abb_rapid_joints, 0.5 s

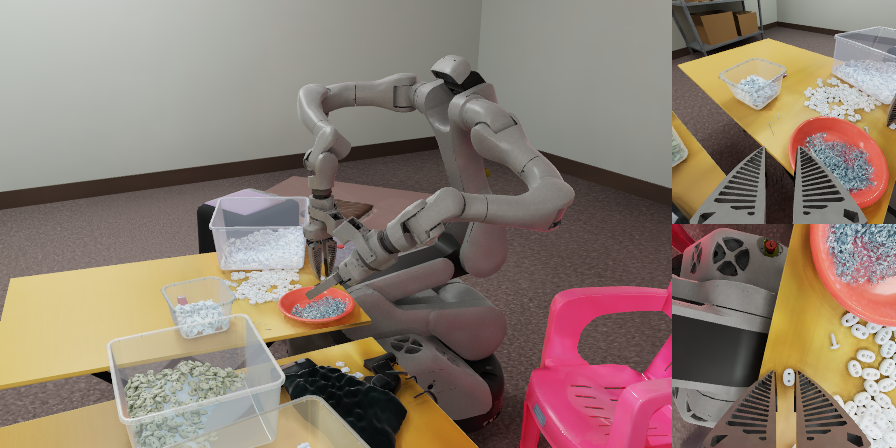R joints 19 -22 -104 -112 41 -72 41, 390 -5 16, -1 0 -100, 97 23 -1, 24. L joints 89 66 -22 -109 -39 38 -51, 517 310 125, 52 -56 -65, -73 -68 0, 38. Camera 974 1683 822, -33 -88 -34, -94 35 0
T_ROB_R: MoveAbsJ [18.6,-21.7,-104.3,-112.4,40.8,-72.5,41.0], vmax, fine, tool0;
T_ROB_R: g_MoveTo 23.9;
T_ROB_L: MoveAbsJ [88.8,65.9,-22.0,-109.1,-38.5,38.3,-50.6], vmax, fine, tool0;
T_ROB_L: g_MoveTo 38.5;

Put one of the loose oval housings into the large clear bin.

T_ROB_R: MoveAbsJ [19.5,-21.5,-105.0,-112.1,42.4,-71.9,40.2], vmax, fine, tool0;
T_ROB_R: g_MoveTo 4.0;
T_ROB_L: g_MoveTo 40.0;
